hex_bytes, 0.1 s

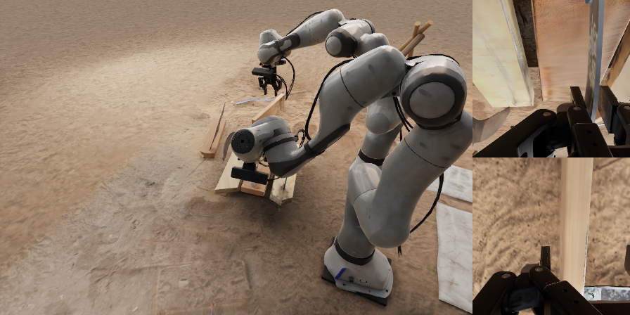R 193 801 1464, 11 99 -7, -82 13 56, 62. L 83 733 831, 20 74 64, -95 -1 31, 18. Camera 943, -1 66 75, 100 1 0

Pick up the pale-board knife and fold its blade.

8017F880680080080049D7EC7FA7B6800800800CBC
